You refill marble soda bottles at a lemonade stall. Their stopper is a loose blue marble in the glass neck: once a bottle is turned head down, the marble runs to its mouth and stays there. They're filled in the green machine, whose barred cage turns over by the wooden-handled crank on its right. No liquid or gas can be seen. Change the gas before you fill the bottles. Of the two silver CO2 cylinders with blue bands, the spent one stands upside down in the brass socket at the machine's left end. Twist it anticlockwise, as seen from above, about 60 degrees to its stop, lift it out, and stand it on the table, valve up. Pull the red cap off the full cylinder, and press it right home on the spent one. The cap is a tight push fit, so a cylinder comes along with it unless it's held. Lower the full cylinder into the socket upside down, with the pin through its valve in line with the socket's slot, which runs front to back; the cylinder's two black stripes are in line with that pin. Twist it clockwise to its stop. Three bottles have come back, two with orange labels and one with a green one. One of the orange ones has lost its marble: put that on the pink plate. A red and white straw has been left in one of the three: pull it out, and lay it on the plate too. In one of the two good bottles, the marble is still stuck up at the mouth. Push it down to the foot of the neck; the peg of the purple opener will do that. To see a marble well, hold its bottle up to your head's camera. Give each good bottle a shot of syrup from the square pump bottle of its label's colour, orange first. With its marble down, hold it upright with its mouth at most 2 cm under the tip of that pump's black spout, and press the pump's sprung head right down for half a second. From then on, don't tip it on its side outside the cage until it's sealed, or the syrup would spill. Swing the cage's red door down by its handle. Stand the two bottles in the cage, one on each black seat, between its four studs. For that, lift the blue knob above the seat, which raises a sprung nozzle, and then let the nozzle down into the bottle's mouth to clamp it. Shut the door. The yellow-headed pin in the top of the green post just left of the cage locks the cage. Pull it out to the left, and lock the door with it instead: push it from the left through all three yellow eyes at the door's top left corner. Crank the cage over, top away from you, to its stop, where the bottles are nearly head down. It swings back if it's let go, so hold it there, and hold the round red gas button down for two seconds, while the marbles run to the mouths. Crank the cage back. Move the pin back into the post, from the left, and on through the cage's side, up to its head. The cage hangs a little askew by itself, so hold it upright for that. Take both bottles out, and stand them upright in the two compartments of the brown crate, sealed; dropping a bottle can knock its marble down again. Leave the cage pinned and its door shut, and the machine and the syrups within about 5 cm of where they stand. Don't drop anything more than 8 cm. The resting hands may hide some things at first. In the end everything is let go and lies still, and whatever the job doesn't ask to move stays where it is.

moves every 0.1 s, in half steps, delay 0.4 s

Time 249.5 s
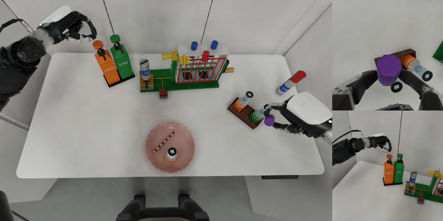C566 R593631305488597523444475579026e637576216 L444612372562577518513468594000e397590275

R503548480515484474490
R502548482515484475490
R504548482515484475490
R508550484515484474490
R510556484515486474490
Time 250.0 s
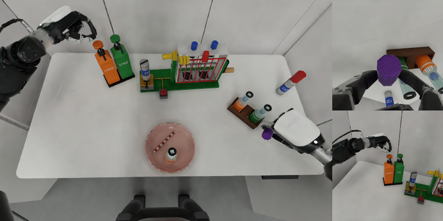C566 R596642298513592538426484566026e636578212 L444612372562577518513468594000e397590275

R507556486513486475490
R503534492507492486490
R499526502
R501524509505498498490
R501522511
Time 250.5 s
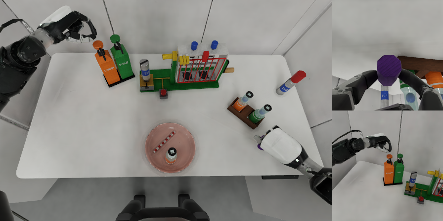C566 R598656293530579553415498552026e635587209 L444612372562577518513468594000e397590275

R499512510
R497506514
R499504516
R497504514
R497500514
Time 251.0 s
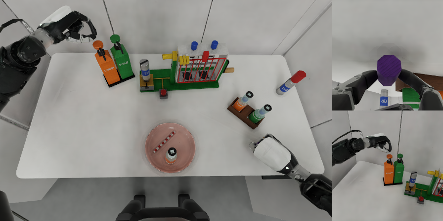C566 R599666290533577555413502549026e633595207 L444612372562577518513468594000e397590275

R497500514
R497500514
R498502512e492518497
R498498512e494514498
R499496510
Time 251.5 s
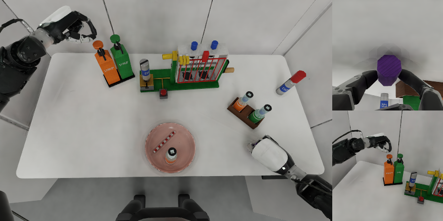C566 R599669291533577555413502550026e632598207 L444612372562577518513468594000e397590275

R501494509
R501494509
R501494509
R500494506
R501496504
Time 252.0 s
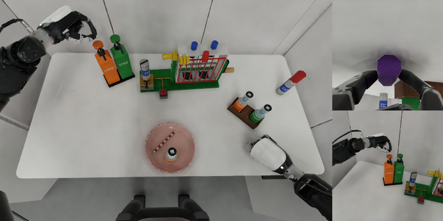C566 R599670292533576556413501550026e631601206 L444612372562577518513468594000e397590275

R501496503
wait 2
R499498502500500500523
R497498501500500500523
R498498499500500500517
R500498500500500500505
hold
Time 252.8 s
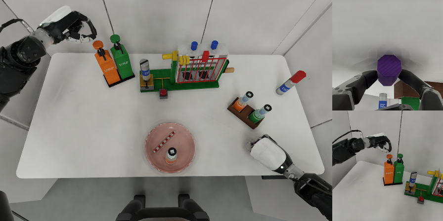C566 R599670292533576556413501549026e631601206 L444612372562577518513468594000e397590275

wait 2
R494486492
R491474484
R488458475
R487448470
R493466478
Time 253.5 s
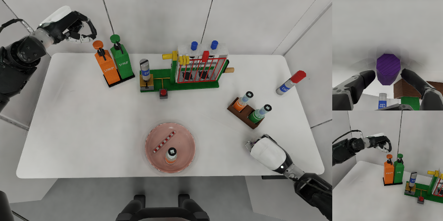C566 R598670292532576556413501549036e631600206 L444612372562577518513468594000e397590275

R498488489
R505500498
hold
hold
hold
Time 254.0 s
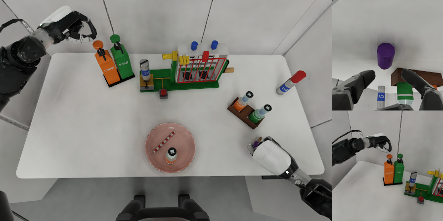C566 R595661287531576557412501548036e634592204 L444612372562577518513468594000e397590275

R481474531509492499500
R458450560516484497500
R446442570518482498500
R449446567517484500500
R453452562515484499500
R452456560513484498500
R452456560515484499500
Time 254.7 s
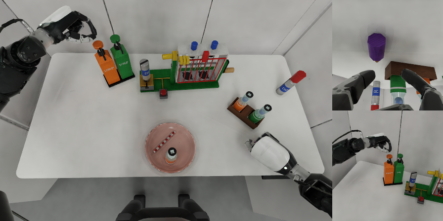C566 R591657293530573561410499544036e634593207 L444612372562577518513468594000e397590275

R452458560515484499500
R468474538509490499500
R469474540509490499500
R463472546510488497500
R453462556513486498500
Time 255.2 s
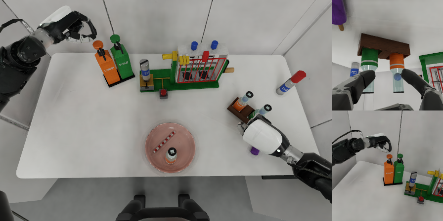C566 R581646307522565573406496533037e633597217 L444612372562577518513468594000e397590275

R452458560515486499500
R452460560513486498500
R452460560513486498500e487496569
R450458559513486498500e488490572
R452456560513484498500
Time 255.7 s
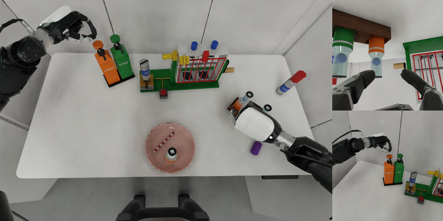C566 R572639317516559579403495523037e631601226 L444612372562577518513468594000e397590275

R450454559515484499500
R468472538511490499500
R464474536509490499500e488484549
R460472543510488497500e484478558
R453460556512486496500
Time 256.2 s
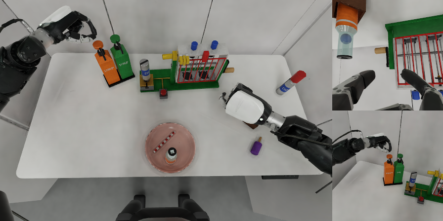C566 R562630330508551586401495513037e628601240 L444612372562577518513468594000e397590275

R450452559514486496500
R449454556514486496500
R448460554513486498500e468474567
R451464555511486498500e467468567
R458466555510488495500
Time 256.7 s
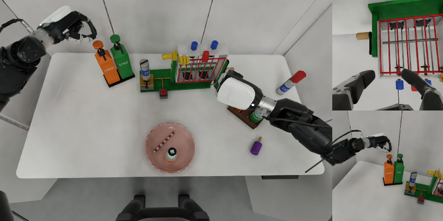C566 R554624340502544590400496504037e623600253 L444612372562577518513468594000e397590275

R464470549510492497500
R473482531507494498500
R483498524e482482528
R492508525e485480525
R495508526
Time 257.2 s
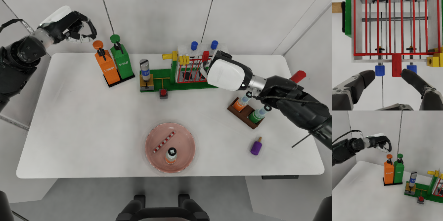C566 R544615353494535593400498494037e616596266 L444612372562577518513468594000e397590275

R492502523
R494500513
R494502511
R496504511
R495504513e488490515
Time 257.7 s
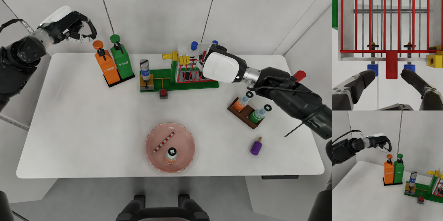C566 R541616359493534594400499493037e612594272 L444612372562577518513468594000e397590275

R495504515e488488515
R496502511
R496500507
R495500502
R496500501
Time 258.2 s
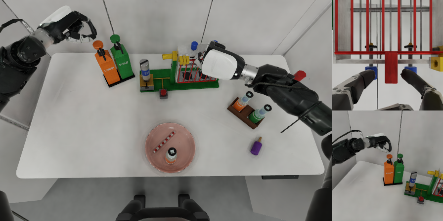C566 R541617362493534594400499493037e610593274 L444612372562577518513468594000e397590275

R496500499
R496498499
R496500499
hold
hold
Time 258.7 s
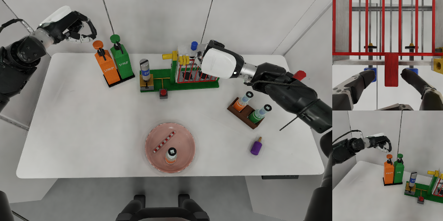C566 R541617363493534594400499492037e609593275 L444612372562577518513468594000e397590275

hold
R500500500500498500492
R500498500500500500492
R502500501500500500484
R500500500500500500484
R502500501500500500485
R502500501500500500489
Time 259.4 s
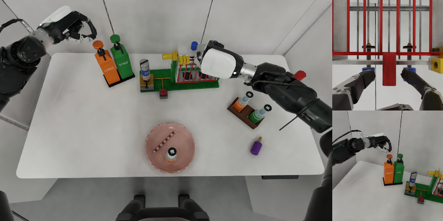C566 R540617363491533594400499491036e609593275 L444612372562577518513468594000e397590275

R502500501500500500491
R502500501500500500495
R502500501498502499495
R502500501500502500495
hold
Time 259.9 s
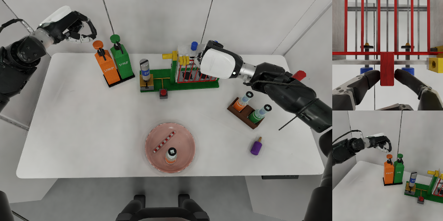C566 R539617363491533594400499491017e609593275 L444612372562577518513468594000e397590275

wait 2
R503502486
R503502473
R504506457
R504508444
R507518430
R507526424
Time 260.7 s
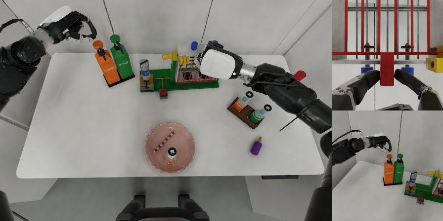C566 R539617361491533594400499491017e610593274 L444612372562577518513468594000e397590275

R505526430
R505534430
R507542430
R508546429
R506552432
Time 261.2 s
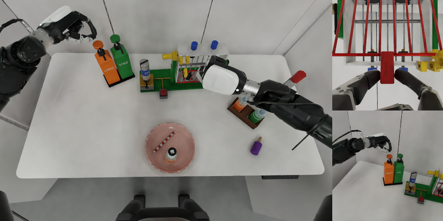C566 R541619348491533594400498492017e617594266 L444612372562577518513468594000e397590275

R506560434
R506564439
R505572442494498498490
R506580447494498498490
R505584449494500500490e497556454
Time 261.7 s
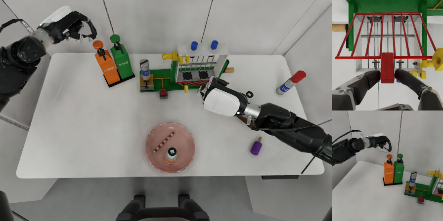C566 R542628333491531595400498491017e622598256 L444612372562577518513468594000e397590275

R507592456492500499490e490564454
R507600462490502499490
R506594470492502497490
R504580476494502498490
R504572482492500497490e479552468
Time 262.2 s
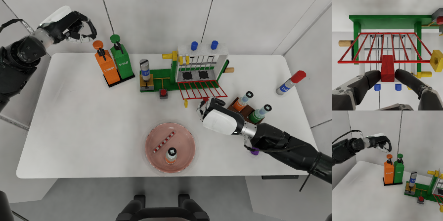C566 R543641323490530595400498491017e622606249 L444612372562577518513468594000e397590275

R503564484492500497490e478552465
R503546491494502500490
R503536492494502500490
R502532494
R502532494e484530480
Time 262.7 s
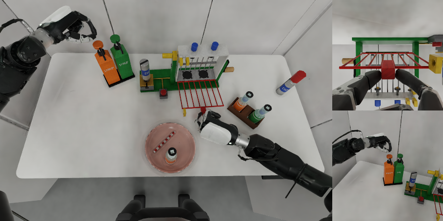C566 R543654320490531595401498490017e619616243 L444612372562577518513468594000e397590275

R501526496e482530477
R504528495
R503526497
R501528496
R503526497e486522485
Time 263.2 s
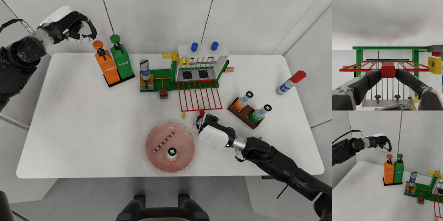C566 R543660319490532594400498490017e616622240 L444612372562577518513468594000e397590275

R503518497e488518485
R504516495
R501512496
R501512496
R501512496
